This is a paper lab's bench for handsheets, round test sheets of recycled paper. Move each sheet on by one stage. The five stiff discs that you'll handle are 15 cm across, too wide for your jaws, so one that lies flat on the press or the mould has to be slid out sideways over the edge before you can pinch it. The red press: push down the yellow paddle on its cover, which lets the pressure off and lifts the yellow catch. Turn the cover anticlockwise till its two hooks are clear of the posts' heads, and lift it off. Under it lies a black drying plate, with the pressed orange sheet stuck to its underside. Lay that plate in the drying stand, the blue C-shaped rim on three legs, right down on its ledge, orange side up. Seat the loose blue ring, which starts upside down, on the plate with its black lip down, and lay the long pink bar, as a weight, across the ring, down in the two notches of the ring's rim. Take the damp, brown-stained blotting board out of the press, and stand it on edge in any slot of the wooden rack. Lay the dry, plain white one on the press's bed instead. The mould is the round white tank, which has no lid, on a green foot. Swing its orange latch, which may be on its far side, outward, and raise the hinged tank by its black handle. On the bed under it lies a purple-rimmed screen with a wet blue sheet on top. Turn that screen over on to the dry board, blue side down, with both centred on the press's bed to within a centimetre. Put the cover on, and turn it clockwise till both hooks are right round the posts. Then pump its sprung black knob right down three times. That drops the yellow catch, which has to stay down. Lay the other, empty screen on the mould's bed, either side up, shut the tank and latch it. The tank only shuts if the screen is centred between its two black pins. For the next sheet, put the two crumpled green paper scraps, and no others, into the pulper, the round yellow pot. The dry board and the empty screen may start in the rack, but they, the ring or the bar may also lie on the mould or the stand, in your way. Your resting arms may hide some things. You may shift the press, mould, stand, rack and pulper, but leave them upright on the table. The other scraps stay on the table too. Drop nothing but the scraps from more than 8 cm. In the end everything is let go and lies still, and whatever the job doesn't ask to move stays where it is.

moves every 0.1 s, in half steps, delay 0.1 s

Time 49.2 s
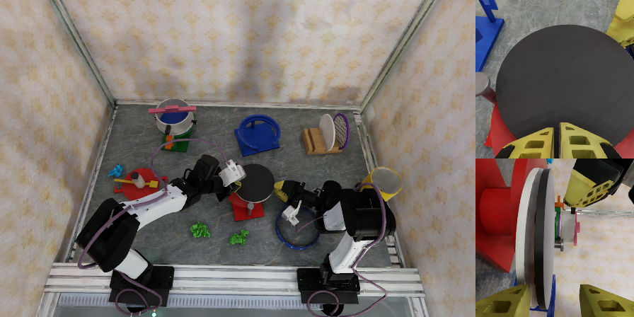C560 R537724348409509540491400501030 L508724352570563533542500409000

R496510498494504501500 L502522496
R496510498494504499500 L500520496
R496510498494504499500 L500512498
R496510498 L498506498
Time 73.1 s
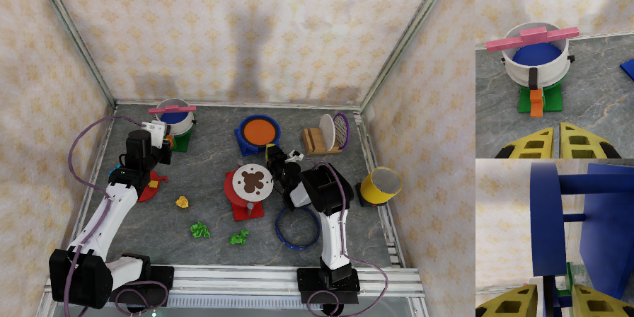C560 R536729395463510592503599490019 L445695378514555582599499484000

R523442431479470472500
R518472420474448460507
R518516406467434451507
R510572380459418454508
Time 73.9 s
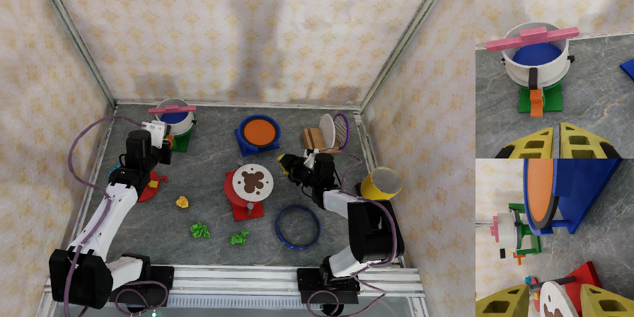C560 R544723372431540560537591482032 L445695378514555582599499484000

R472528350501412546500
R458526390500436540500
R454526422497458530500
R467510451500476520500
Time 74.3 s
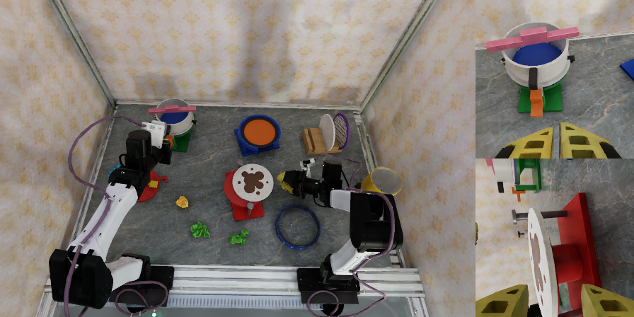C560 R542729356410531531530595491032 L445695378514555582599499484000

R479500472503484514500
R490498479501490512500
R494504479497492510500
R494506479495492509500
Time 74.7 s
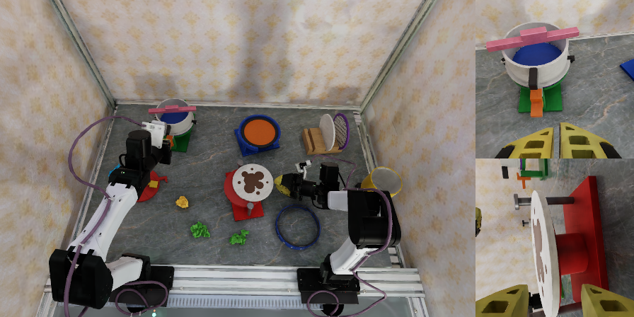C560 R539728354408527528526596496032 L445695378514555582599499484000

R494508477493492509500
R496508478493494507500
R496506484496496504500
R499502492
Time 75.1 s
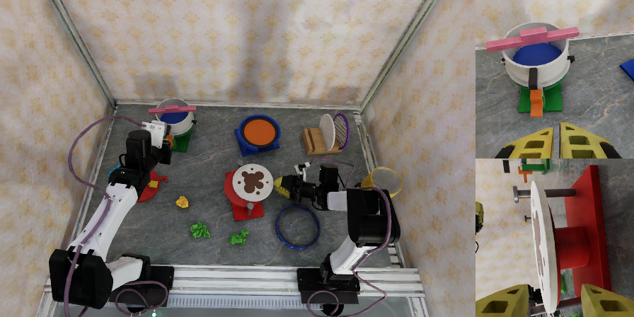C560 R538729352406524524524597494032 L445695378514555582599499484000

hold
hold
hold
hold
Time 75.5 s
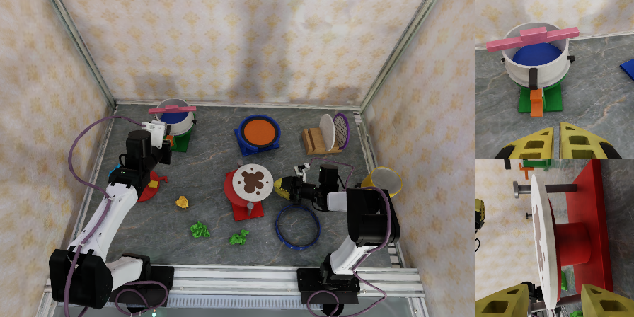C560 R538729351406523524523597494032 L445695378514555582599499484000

R494502503
R488502505
R481502506
R475502509
R477494510501502508500
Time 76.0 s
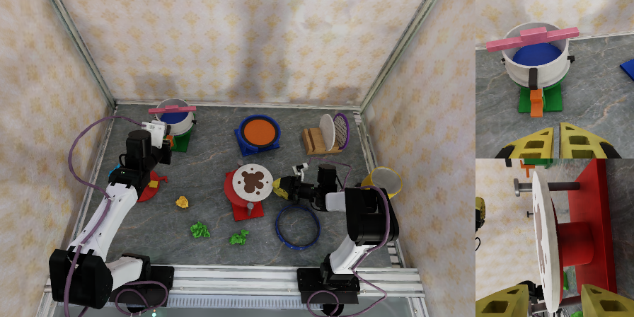C560 R536729351405522522522597495032 L445695378514555582599499484000

R483488514504504516500
R491482515506506521500
R493470515510504523500
R495462513514502519500
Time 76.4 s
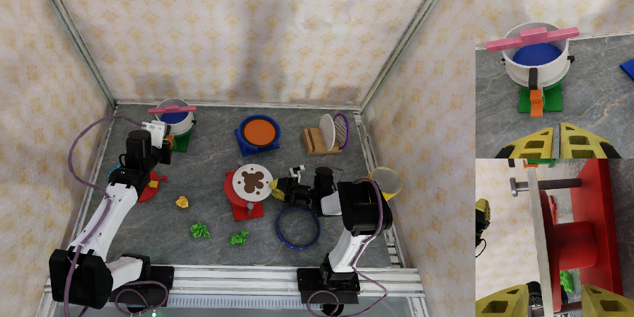C560 R534730351404516523515599492032 L445695378514555582599499484000

R495462513515500510500
R497468508513500507500
R499480506508500503500
R499486506504502502467
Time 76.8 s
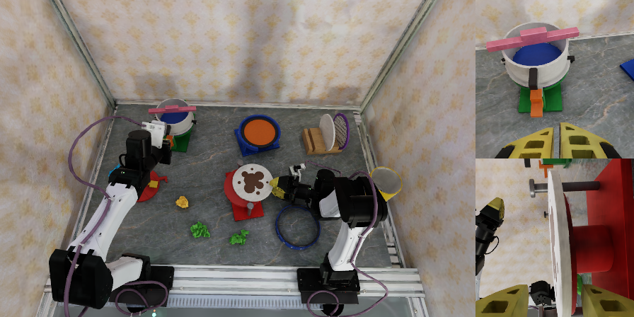C560 R534727352403509523509600496032 L445695378514555582599499484000

R499494506502502500467
R499496506502502500487
R499496506502502500495
R499498506502502500495
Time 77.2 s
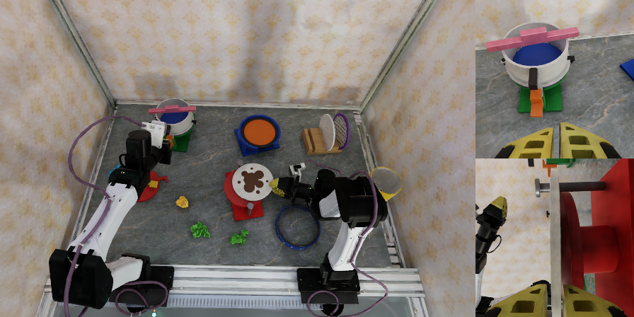C560 R534726352403508523508600497006 L445695378514555582599499484000

R501498506502502500495
R501500506
R501500506
R501500506
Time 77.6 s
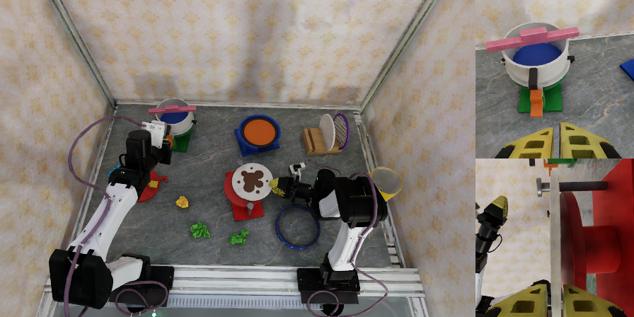C560 R533725352403508523508600498006 L445695378514555582599499484000

R501502506
R500502504
R502500504
hold
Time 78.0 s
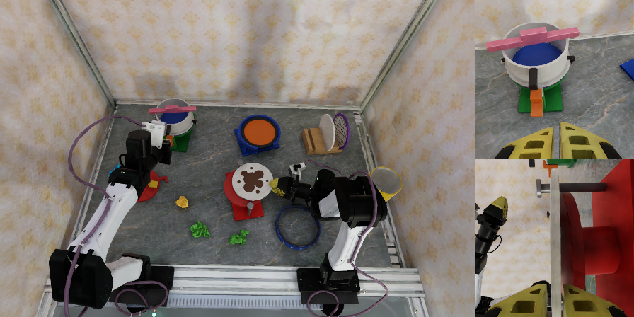C560 R533726352403508523508600498006 L445695378514555582599499484000

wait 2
R500492502
R500488504
R513482507
R525476507
R537472510
R549470509
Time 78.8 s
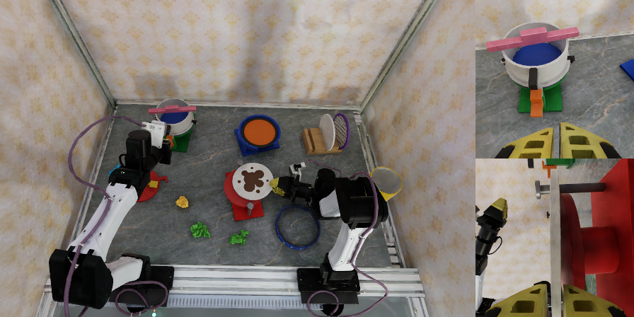C560 R534725353403509524508600496006 L445695378514555582599499484000

R551468505
R546468495502494500495
R529452485500490502495
R514438478498490504495
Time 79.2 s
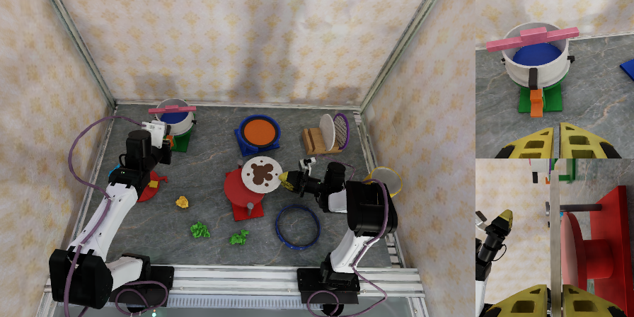C560 R542722357405510528510599498006 L445695378514555582599499484000

R515434486506496497495
R524436502513504489495
R547446527527518471495
R563460548538530458495
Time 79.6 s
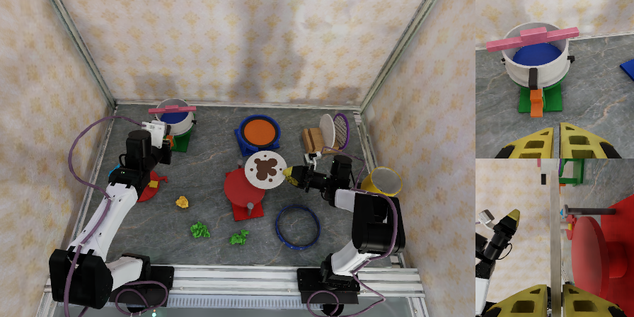C560 R545713359405513530514599503006 L445695378514555582599499484000

R574476559543538445495
R579484564544542437495
R581480568545540429495
R584472574546540423495
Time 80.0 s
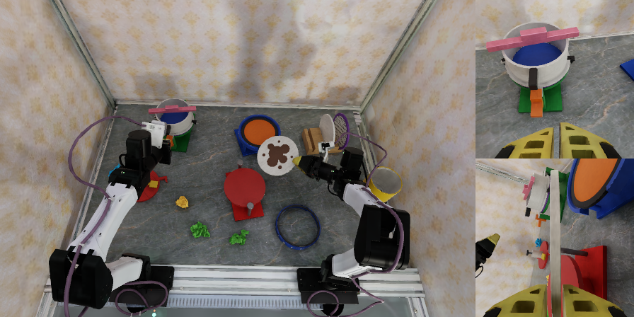C560 R554709368418527550540590518006 L445695378514555582599499484000

R588466577544538417495
R590466577541536415495
R590464575537534410495
R592464573533534408495
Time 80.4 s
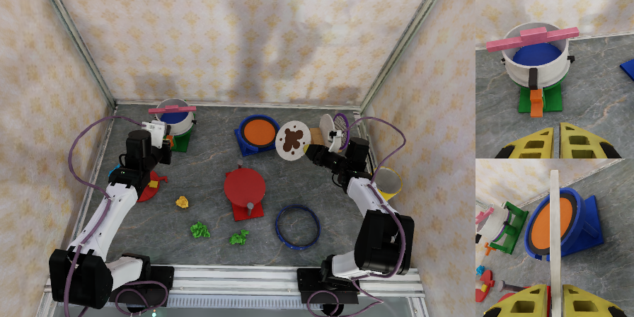C560 R566706381443541571574563523006 L445695378514555582599499484000

R588464571527532407495
R588468571519530408495
R576498558512526422495
R567528545505522435495
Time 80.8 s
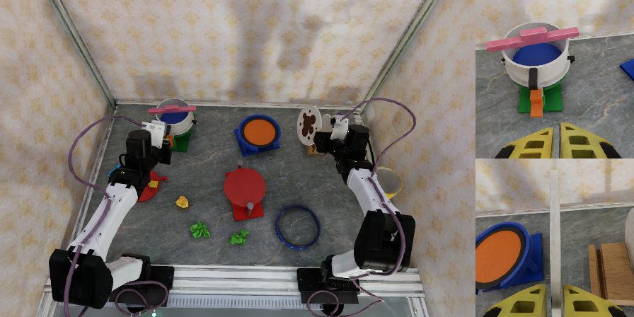C560 R577700393474547584596523517006 L445695378514555582599499484000

R545548524502514458495
R528544515503508474495
R515522509507504485495
R509506505507500489495
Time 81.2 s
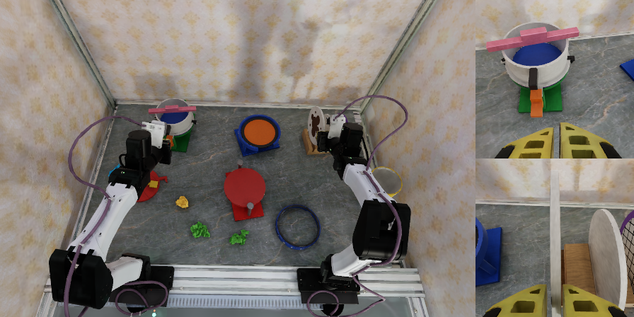C560 R583708396489553584599505510006 L445695378514555582599499484000

R505496506509500493495
R503494506507498493495
R500496504506500495495
R500498502506498495495
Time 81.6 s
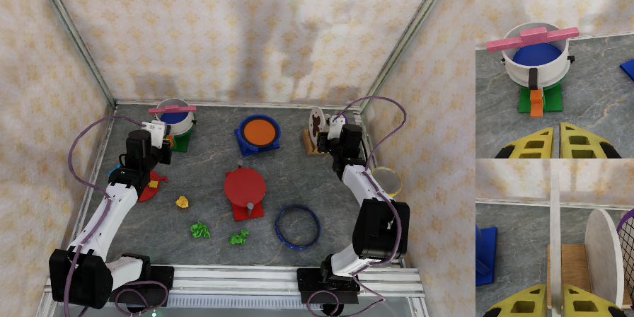C560 R584709397491552585600502509006 L445695378514555582599499484000

hold
hold
hold
hold
